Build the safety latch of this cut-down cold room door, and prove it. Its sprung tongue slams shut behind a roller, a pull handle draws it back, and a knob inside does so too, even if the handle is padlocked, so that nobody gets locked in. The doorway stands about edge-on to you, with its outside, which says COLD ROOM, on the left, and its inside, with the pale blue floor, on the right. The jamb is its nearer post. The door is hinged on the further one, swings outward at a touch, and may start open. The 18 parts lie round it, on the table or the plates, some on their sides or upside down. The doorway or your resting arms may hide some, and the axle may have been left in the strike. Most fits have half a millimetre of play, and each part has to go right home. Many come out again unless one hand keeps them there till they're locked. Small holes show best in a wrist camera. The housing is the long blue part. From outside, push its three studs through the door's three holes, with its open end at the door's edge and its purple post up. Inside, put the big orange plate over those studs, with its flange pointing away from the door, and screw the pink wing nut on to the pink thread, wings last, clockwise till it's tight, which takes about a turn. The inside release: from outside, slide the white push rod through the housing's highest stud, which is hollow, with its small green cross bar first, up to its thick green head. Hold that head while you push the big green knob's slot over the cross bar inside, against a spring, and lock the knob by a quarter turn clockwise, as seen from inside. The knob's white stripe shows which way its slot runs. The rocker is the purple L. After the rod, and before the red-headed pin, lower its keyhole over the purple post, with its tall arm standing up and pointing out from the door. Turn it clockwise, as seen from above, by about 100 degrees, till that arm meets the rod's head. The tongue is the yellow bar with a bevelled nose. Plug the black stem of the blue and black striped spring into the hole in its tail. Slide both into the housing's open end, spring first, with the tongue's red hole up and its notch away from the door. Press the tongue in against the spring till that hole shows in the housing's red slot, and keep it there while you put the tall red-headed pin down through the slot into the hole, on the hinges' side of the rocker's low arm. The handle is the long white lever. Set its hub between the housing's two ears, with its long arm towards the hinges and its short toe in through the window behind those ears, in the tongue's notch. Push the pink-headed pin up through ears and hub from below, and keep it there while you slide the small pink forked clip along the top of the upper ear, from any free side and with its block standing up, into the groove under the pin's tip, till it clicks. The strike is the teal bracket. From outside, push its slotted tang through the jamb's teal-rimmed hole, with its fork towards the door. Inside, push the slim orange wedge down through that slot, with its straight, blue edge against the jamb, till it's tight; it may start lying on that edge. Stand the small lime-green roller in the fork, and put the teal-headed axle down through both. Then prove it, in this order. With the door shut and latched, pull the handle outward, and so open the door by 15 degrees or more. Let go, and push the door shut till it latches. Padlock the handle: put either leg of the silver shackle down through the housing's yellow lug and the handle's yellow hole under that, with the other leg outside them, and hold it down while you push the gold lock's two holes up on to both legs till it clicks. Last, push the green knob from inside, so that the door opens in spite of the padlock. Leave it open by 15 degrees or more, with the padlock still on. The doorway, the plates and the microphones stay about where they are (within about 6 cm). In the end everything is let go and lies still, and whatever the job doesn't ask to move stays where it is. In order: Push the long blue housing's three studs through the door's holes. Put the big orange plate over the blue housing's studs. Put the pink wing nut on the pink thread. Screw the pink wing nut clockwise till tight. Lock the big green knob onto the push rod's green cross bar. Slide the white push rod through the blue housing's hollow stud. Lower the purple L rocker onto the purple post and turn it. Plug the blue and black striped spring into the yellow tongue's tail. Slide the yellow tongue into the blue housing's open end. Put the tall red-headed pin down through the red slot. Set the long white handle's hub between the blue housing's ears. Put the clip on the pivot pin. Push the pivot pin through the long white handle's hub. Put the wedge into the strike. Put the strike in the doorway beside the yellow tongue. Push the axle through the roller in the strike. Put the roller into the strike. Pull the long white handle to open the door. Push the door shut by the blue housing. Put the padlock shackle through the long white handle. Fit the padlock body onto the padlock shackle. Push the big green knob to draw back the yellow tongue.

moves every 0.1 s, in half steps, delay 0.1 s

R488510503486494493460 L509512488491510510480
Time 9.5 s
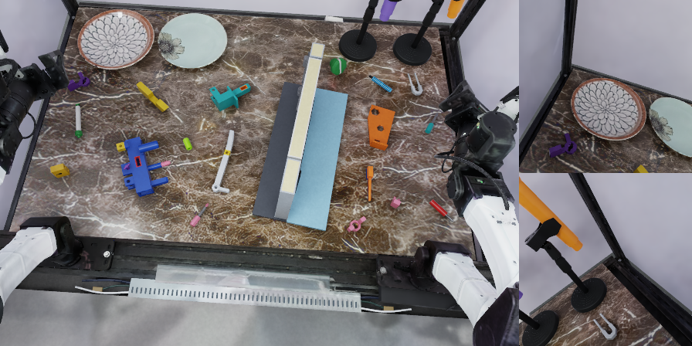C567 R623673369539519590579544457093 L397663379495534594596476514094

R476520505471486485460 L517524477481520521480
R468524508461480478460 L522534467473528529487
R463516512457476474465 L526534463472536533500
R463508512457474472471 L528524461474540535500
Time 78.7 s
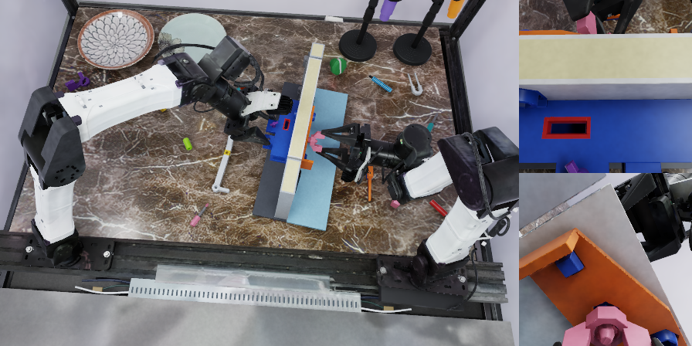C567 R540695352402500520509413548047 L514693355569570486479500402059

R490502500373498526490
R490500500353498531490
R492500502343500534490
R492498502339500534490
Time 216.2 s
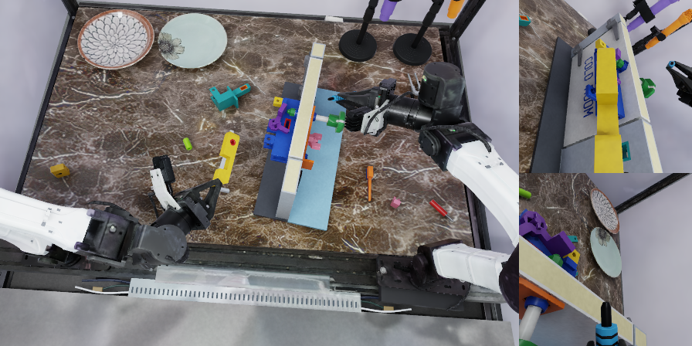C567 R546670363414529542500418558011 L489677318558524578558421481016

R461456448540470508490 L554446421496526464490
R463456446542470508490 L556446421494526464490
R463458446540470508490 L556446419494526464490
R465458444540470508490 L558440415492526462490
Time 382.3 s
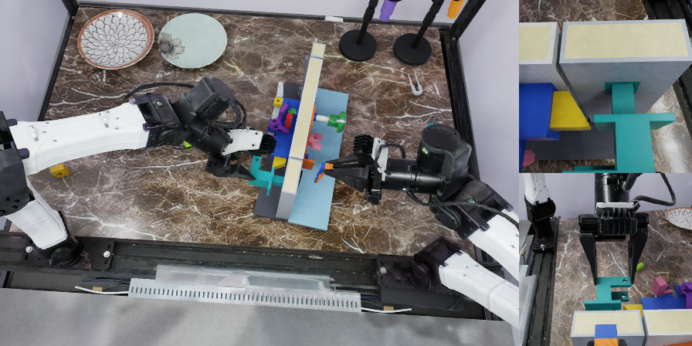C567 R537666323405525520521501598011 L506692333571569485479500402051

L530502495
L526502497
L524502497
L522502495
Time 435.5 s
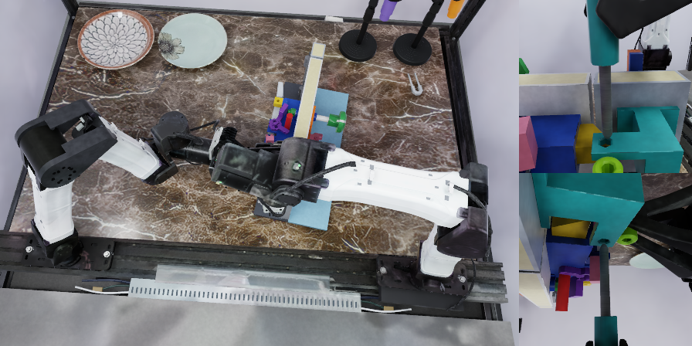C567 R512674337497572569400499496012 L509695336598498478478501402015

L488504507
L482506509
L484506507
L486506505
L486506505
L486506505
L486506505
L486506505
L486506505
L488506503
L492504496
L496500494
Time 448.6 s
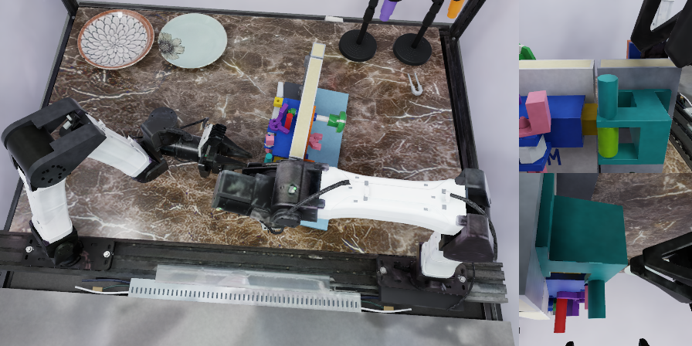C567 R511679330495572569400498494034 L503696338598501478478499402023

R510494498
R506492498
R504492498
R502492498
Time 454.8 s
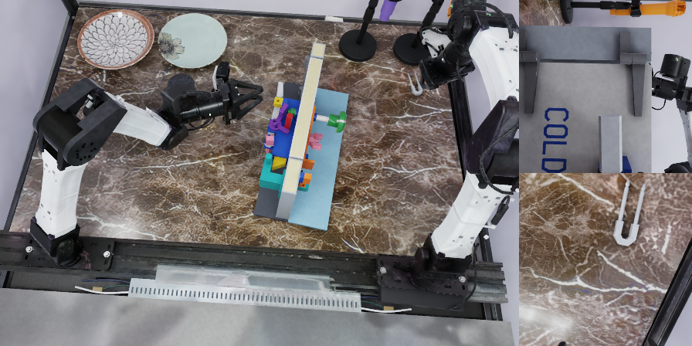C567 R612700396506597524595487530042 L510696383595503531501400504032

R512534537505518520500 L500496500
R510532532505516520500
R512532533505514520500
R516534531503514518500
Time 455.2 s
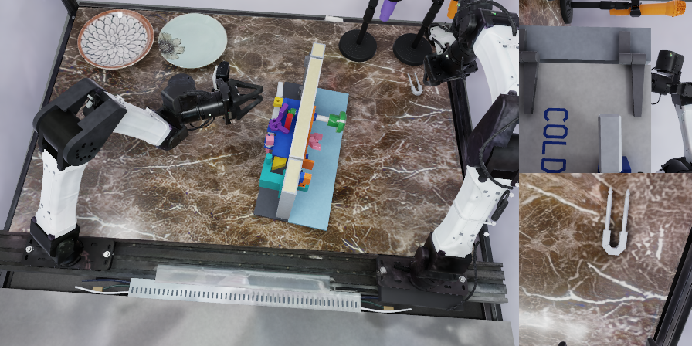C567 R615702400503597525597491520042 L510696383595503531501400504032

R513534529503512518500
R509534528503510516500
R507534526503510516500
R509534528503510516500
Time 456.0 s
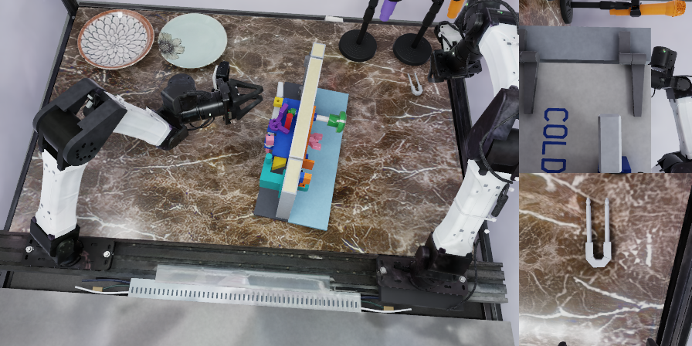C567 R619704403502597525599495511042 L510696383595503531501400504032

R497524516503502512500
R497524516503500512500
R499522514502500510500
R498514510502500508500
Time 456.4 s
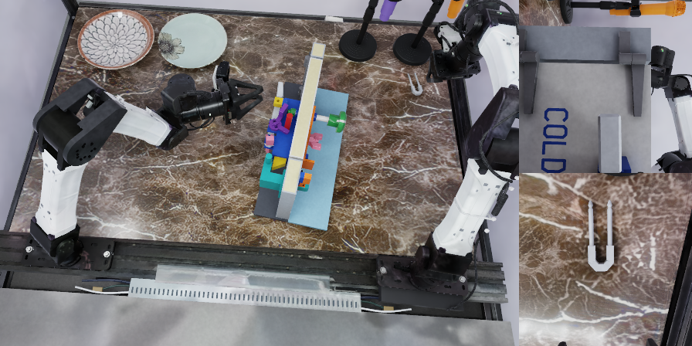C567 R619706404499597526599498511042 L510696383595503531501400504032

R498504506
R496498502
R498500500
hold
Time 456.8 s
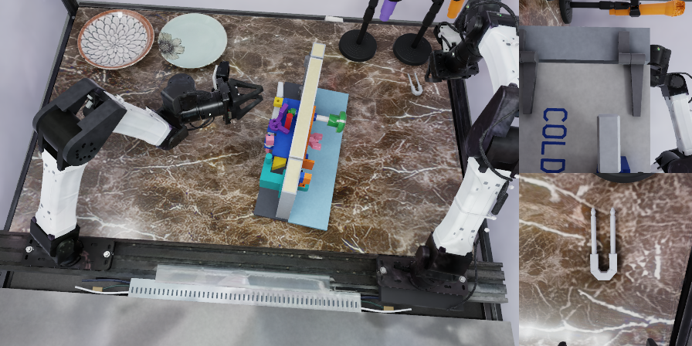C567 R619707405496596527599501511042 L510696383595502531501400504032

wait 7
L508502504
L516502507498498502500
L522504507
L520514505
L518524501494500504500
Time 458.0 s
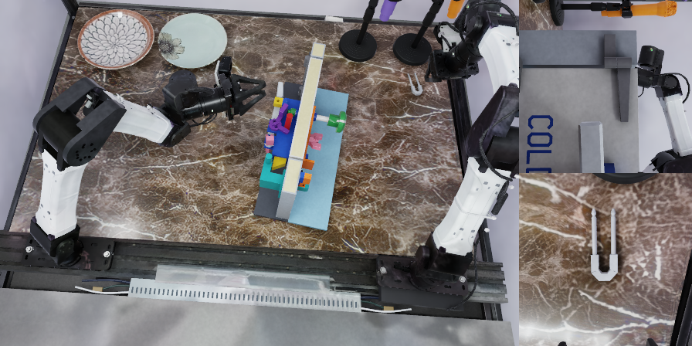C567 R619707405496596527599501511042 L512693384595500531499400502032

L518532503494500506500
L520534505494500506500
L522538505492500506500
L518548503492500508500
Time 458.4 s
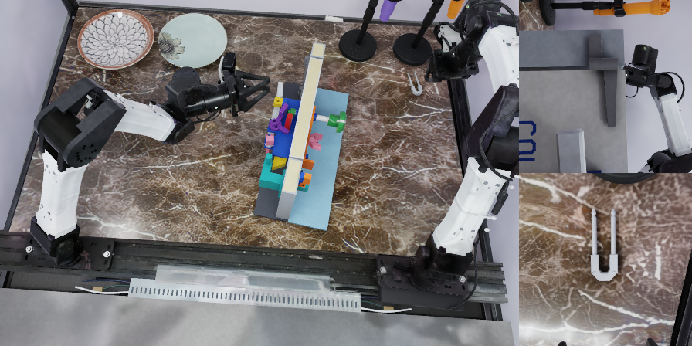C567 R619707405496596527599501511042 L514689385595498530498400500032

L510556502490498508500
L506560502491498510500
L504556500490498508500
L504554500490500508500
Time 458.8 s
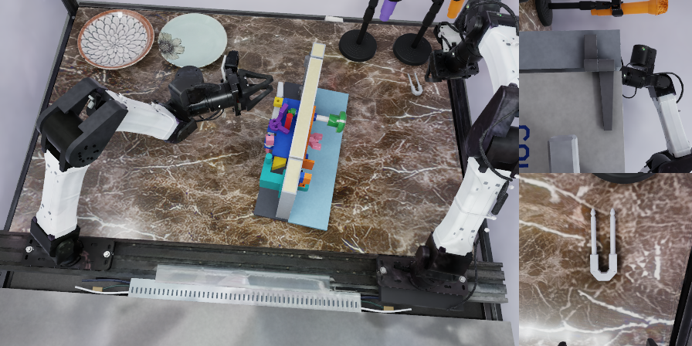C567 R619707405496596527599501511042 L515689385595497530497400499032

L504556500490500508500
L504548500492500508500
L502530498494500506500
L502508498
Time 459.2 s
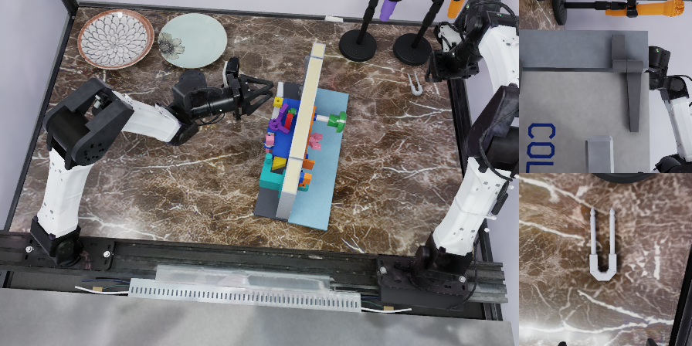C567 R619707405496596527599501510042 L516696385595502531501400503032

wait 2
L498496500
L498496500
L498496500
L498496500
L498496500
L498496500
L500496500
L498496500
L506498504
L514500505498498500500
L514500505
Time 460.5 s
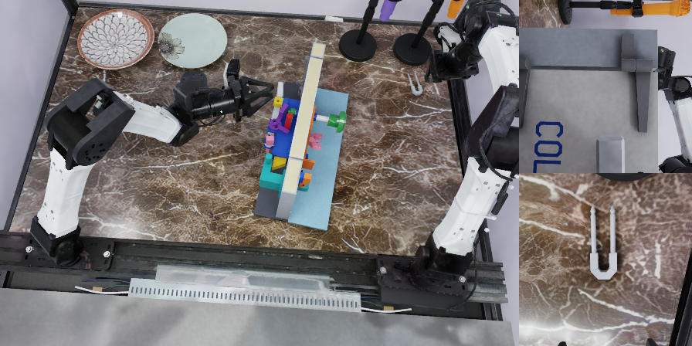C567 R619707405496596527599501510042 L516696385595503531502400504032

L518500507
L520504507
L520506507498500500500
L522512507
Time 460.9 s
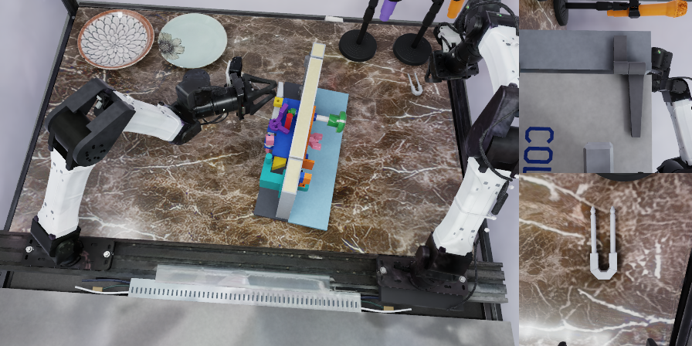C567 R619707405496596527599501510042 L518695386595502531501400503032

L524514507
L524510505
L518512503
L512512503
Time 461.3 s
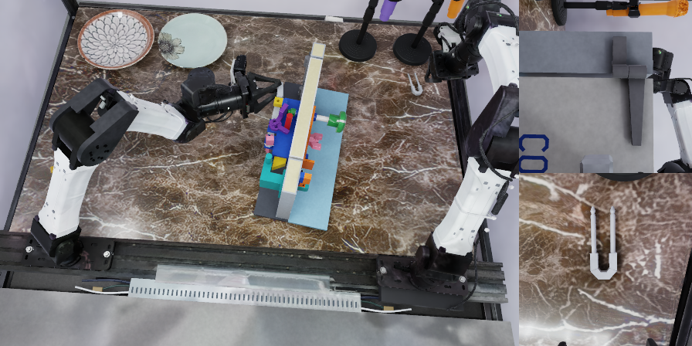C567 R619707405496596527599501510042 L520694386595502531501400503032

L508512504
L508512502
L508512502
L508512502
L506512502
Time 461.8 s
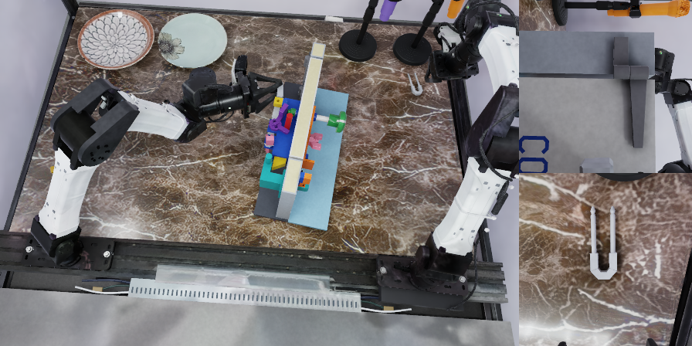C567 R619707405496596527599501510042 L521695387595503531502400503032

L502508502
hold
hold
hold
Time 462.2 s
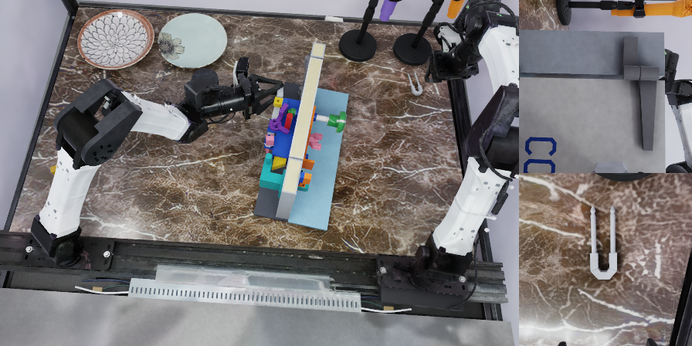C567 R619707405496596527599501510042 L522696387595503531502400504032

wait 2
L500498500500500498476
L500498500500500498476
L500498500502500498486
L500498500502500498491
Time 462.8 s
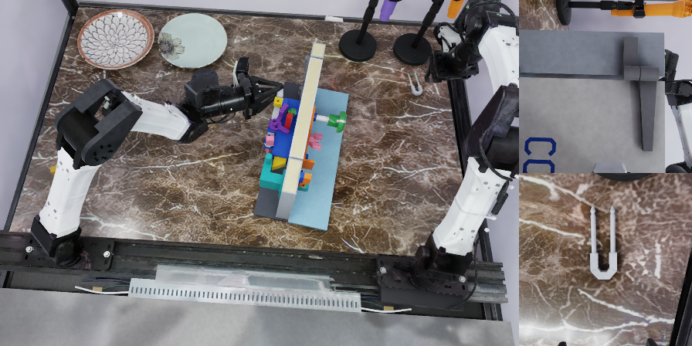C567 R619707405496596527599501510042 L522696387595503531502400504018

L500498500502500498491
L500498500502500498491
hold
hold
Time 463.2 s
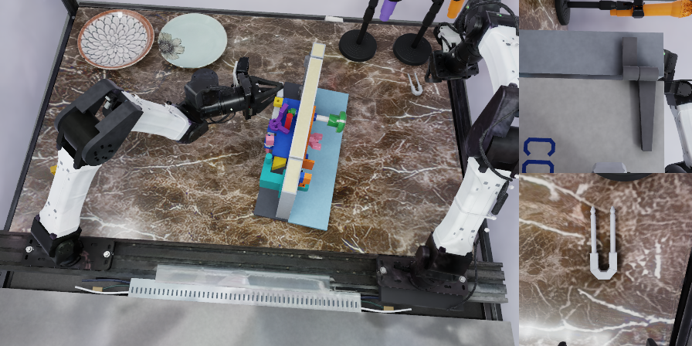C567 R619707405496596527599501510042 L522696387595503531501400504018

hold
hold
L478492503502484498490
L456488508504468496490
L436490507502452498490
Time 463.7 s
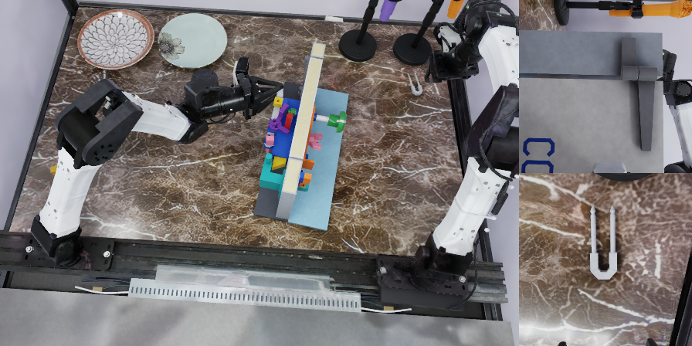C567 R619707405496596527599501510042 L521696387595502533500400504018

L424490508500444500490
L422492502498444502490
L424492500498444500490
L424494494498446500490
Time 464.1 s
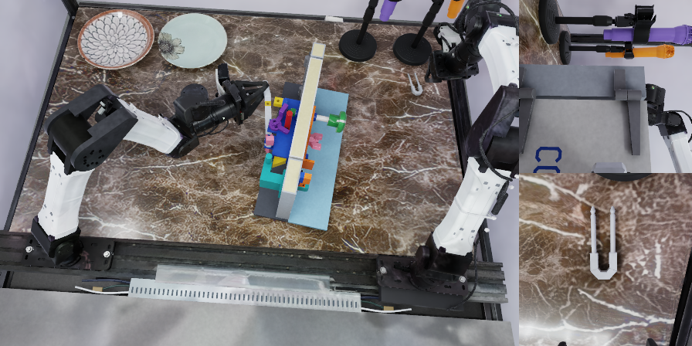C567 R619707405496596527599501510042 L512696388584501555499400503018

L425494488498446500490
L438498501498476504490
L451502516498504506490
L472504531498526506490
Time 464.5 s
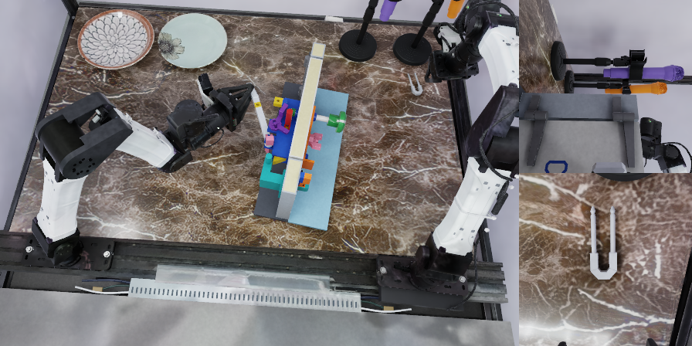C567 R619707405496596527599501510042 L504696387571501571498400503018

L482504539498538506490
L504504532498546506490
L525502523498552504490
L537502514500554504490
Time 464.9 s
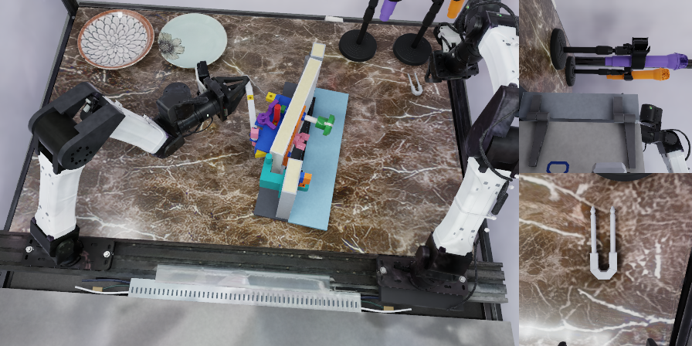C567 R619707405496596527599501510042 L502696392582502558499400503018

L537502510498554504490
L534504506498552504490
L528504505498552504490
L514504503498536504490
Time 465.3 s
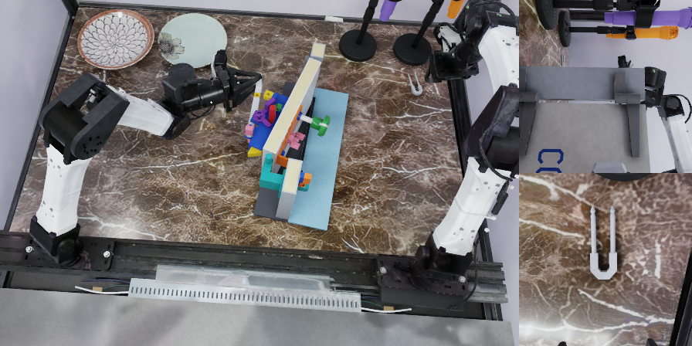C567 R619707405496596527599501510042 L510696393594501533500400503018

L510504504498534506490
L506504504498530506490
L510502504500530504490
L502504504498522504490
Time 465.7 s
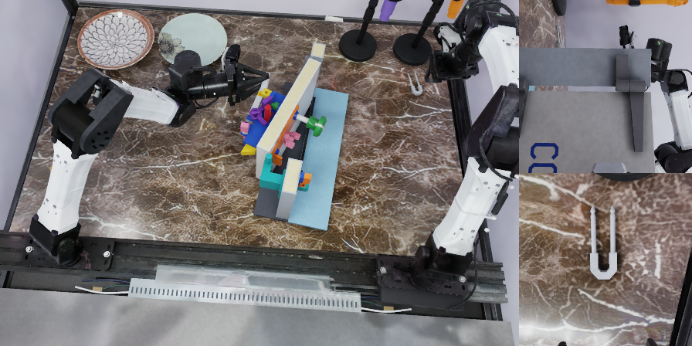C567 R619707405496596527599501510042 L514696393599501516501400502018

L500504504498520504490
L500504504498520504490
L502504506498524504490
L502504506498524504490
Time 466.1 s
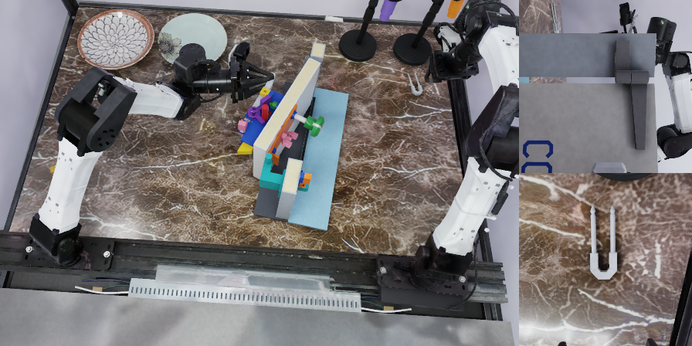C567 R619707405496596527599501510042 L517696392600501505501400502018

L496504506496516504490
L490506506496508504490
L492506504496502504490
L492506504
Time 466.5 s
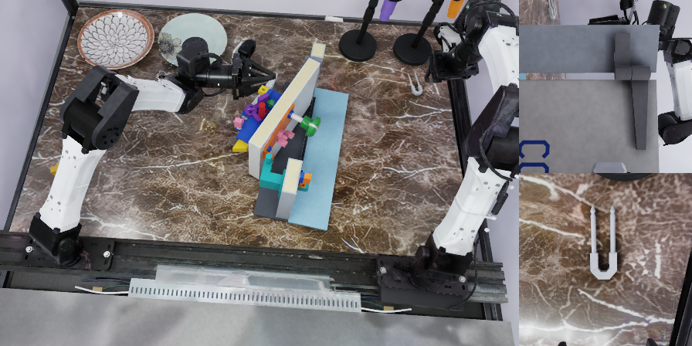C567 R619707405496596527599501510042 L517695392600500497500400502018

L492506506
L492506506
L492504506
L494502506
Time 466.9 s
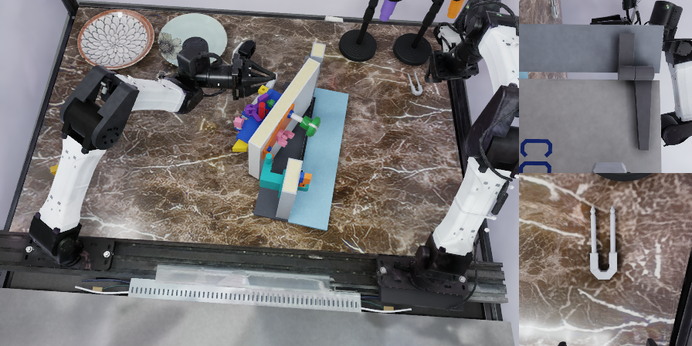C567 R619707405496596527599501510042 L517696392600501497502400503018

L494498504
L494498504
L494498504
L496498502
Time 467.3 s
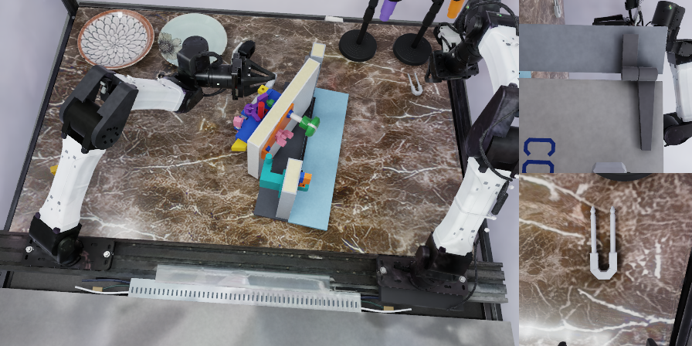C567 R619707405496596527599501510042 L517696393600502496502400503018

hold
hold
hold
hold
L500498500502500500525
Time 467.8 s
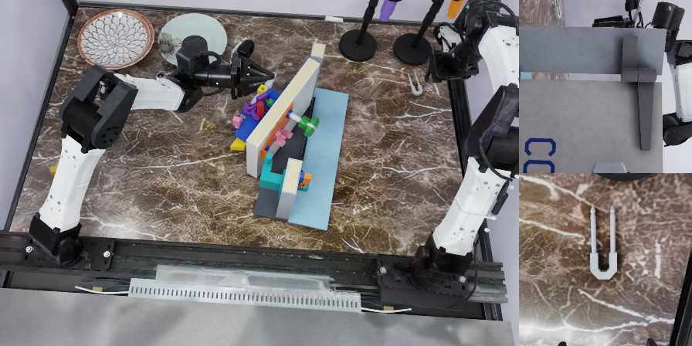C567 R619707405496596527599501510042 L516696393600502496502400503018

L500498500502500500525
L500498500502500500520
L502494498
L504494494
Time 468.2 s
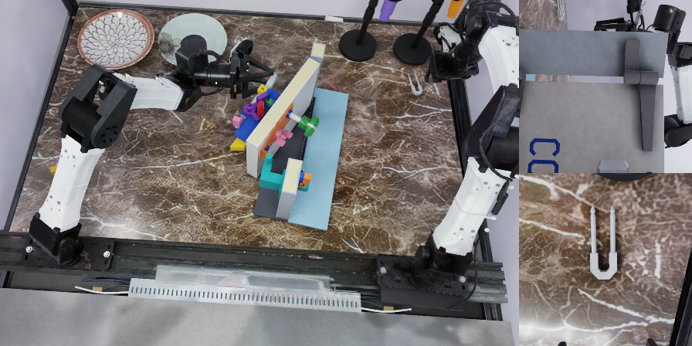C567 R619707405496596527599501510042 L516697394600503497503400504041

L506494494
L504494494
L504494496
L488494495
L476492493
L466492494502504498500
L468488498
L468486502504504498500
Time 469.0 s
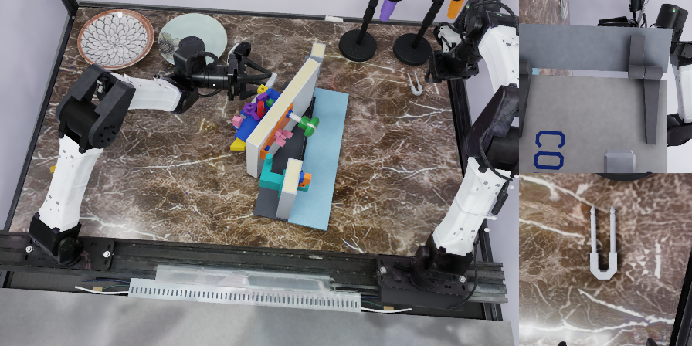C567 R619707405496596527599501510042 L514698393600503497503400504041

L470490497
L472492493
L472492493
L472492495
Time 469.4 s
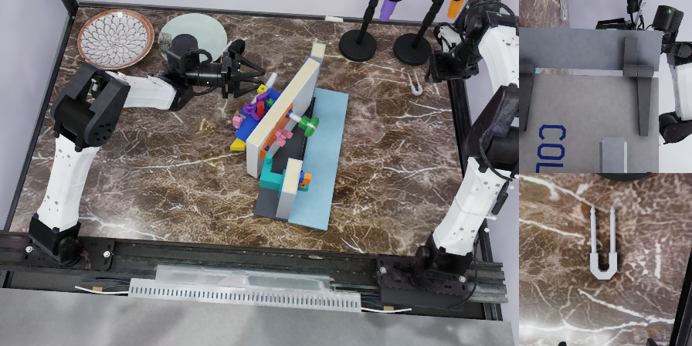C567 R619707405496596527599501510042 L510697394600503497503400504041

L472494495502502498500
L478492495
L484492495
L488490495
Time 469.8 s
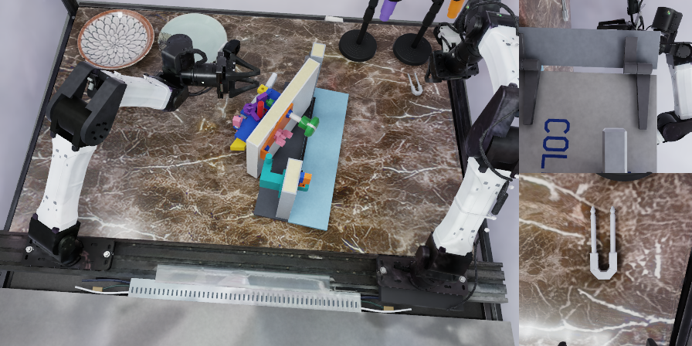C567 R619707405496596527599501510042 L508697394600503498503400504041

L490492494
L490492494
L490492494
L492492496
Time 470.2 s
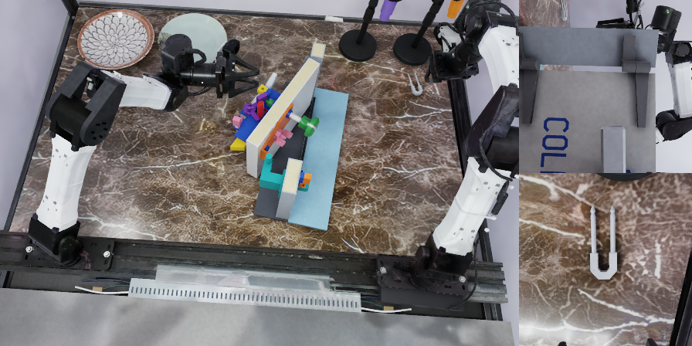C567 R619707405496596527599501510042 L507697394600503497503400504041

L494494496
L498498498
hold
hold
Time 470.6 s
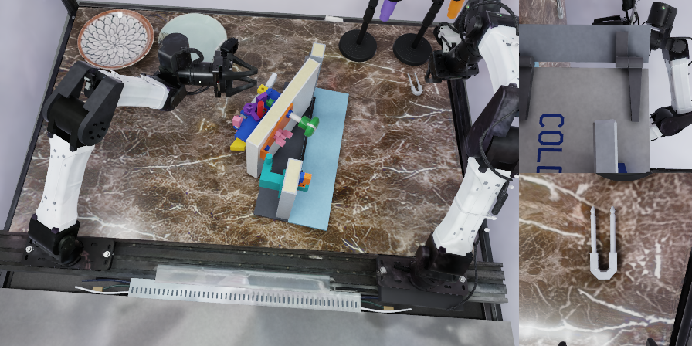C567 R619707405496596527599501510042 L506696394600502496502400502041

hold
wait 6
L481494481498498500460
L460486460498496500460
L441474445500494500477
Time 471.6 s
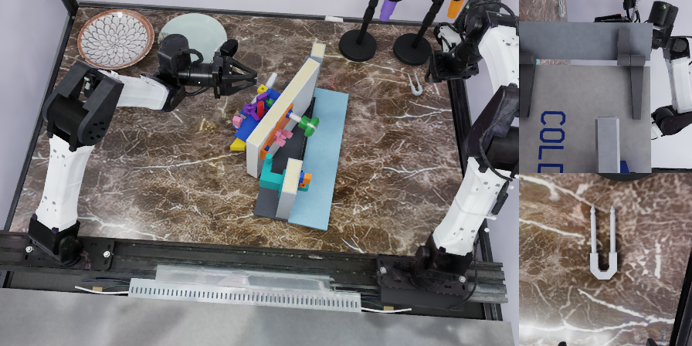C567 R619707405496596527599501510042 L505697392600503496503400504012

L456460464506494498500
L456450468510494496500
L454460462510494496500
L443474449506492498500
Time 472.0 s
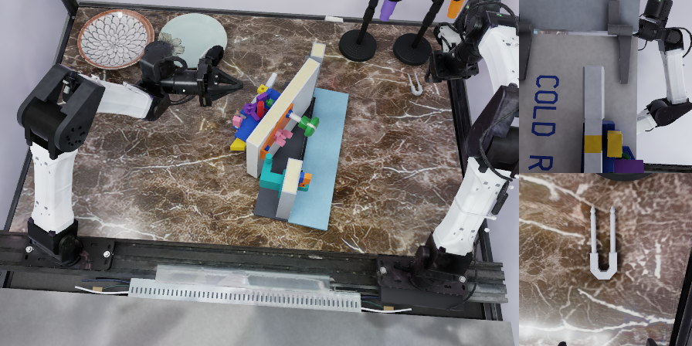C567 R619707405496596527599501510042 L497692384600503498503400505000

L439470445512492497500
L441464445520494497500
L454468458522496497500
L458474460532498498500
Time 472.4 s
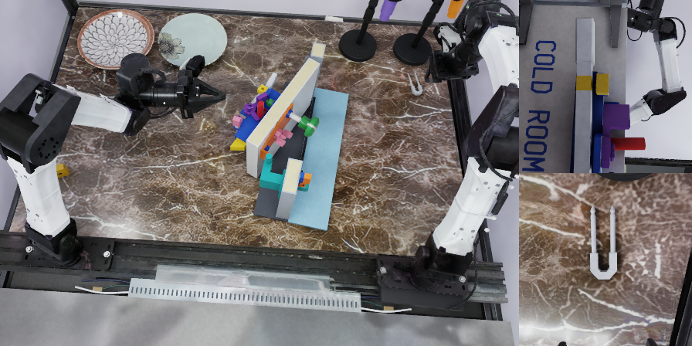C567 R619707405496596527599501510042 L487688375600503502503400503000

L462484456540500498500
L464496454544502500500
L470498457548504500500
L476498463554504499500
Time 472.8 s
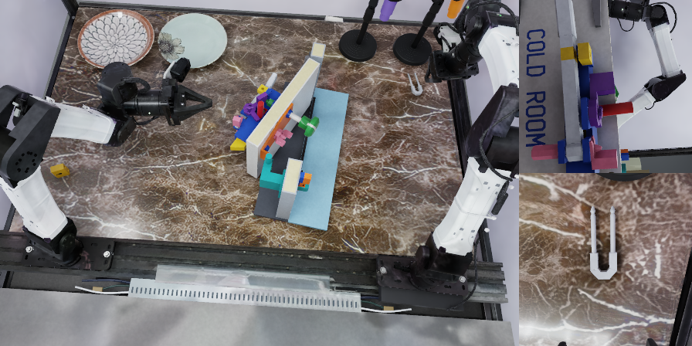C567 R619707405496596527599501510042 L481686368600502503502401489000

L478502465556504499500
L480502463560506501500
L480500465562506499500
L478500465564506499500
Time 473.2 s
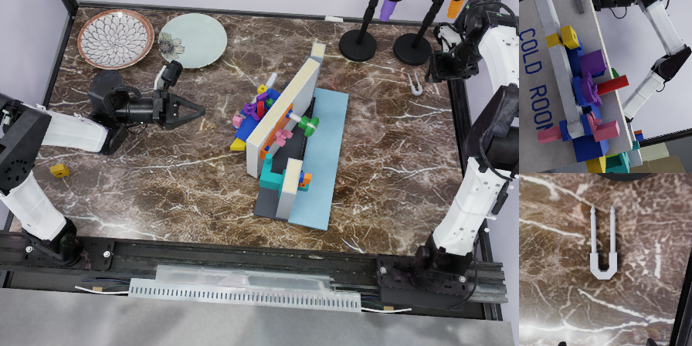C567 R619707405496596527599501510042 L478686363600502502502406466000

L478502463562506499500
L478504463562506499500
L480502463564506499500
L480504463564506499500
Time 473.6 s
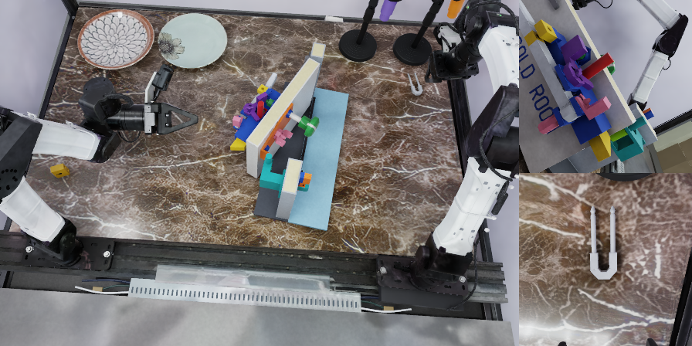C567 R619707405496596527599501510042 L474686357600501500501418443000

L480506463562506499500
L478506463562506499500
L478506465562504499500
L478506465562504497500
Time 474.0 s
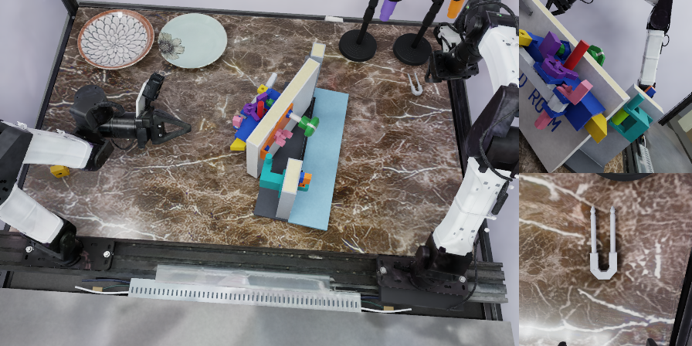C567 R619707405496596527599501510042 L471686352600500498498437422000

L480508463560504497500
L480508463560506497500
L480508465560504497500
L486506469562506497500
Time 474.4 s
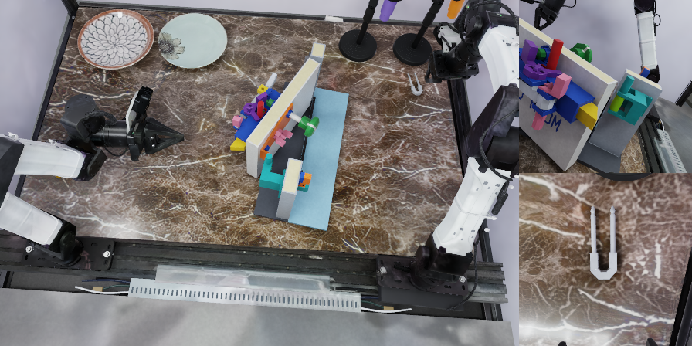C567 R619707405496596527599501510042 L467686346600499496496460408000

L495510472560508497500
L509514486552510497500
L522518495546512498500
L541526510534516498500
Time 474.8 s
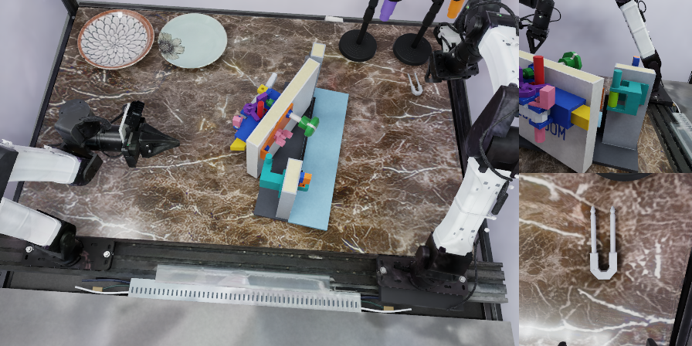C567 R619707405496596527599501510042 L466685343600499494494487401000

L557528523526518499500
L572526539518520499500
L576526544512520499500
L566524537506516500500
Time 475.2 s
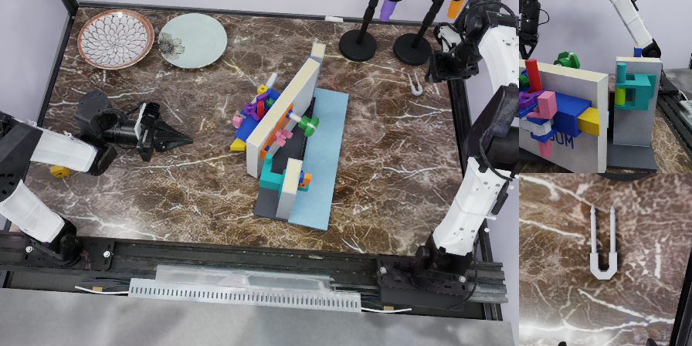C567 R619707405496596527599501510042 L474689348599499486486498401000

L562526535502514500500
L562530531498512502500
L564526535500510502500
L566526533498506502500
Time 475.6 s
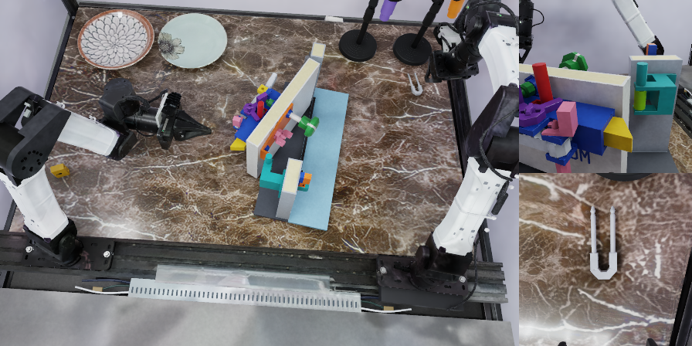C567 R619707405496596527599501510042 L483691354598499480480501402000

L565524515498502502500
L566524499496496502500
L567522483494490502500
L567518479496486502500
